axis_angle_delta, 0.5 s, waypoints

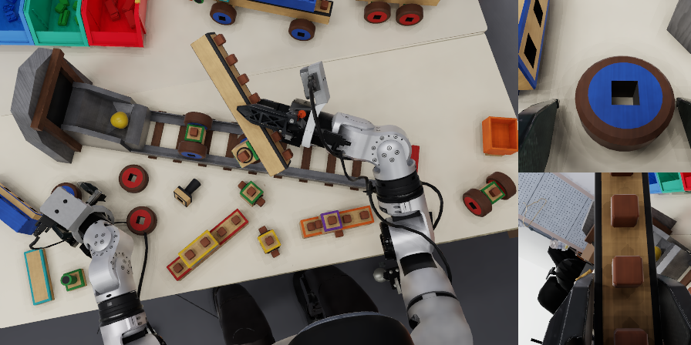R 384 36 201, 48 88 -6, 48 -32 -82, 31. L 337 381 13, 63 58 -51, 68 -73 0, 68. Camera 138 62 822, 23 -4 -97, -17 -98 0

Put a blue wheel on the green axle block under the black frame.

right rotation: -0.70 0.66 -0.26 0.1; gripper: 0.0
left position: 0.1 0.0 0.0; rotation: 0.28 0.89 0.37 0.1; gripper: 2.7
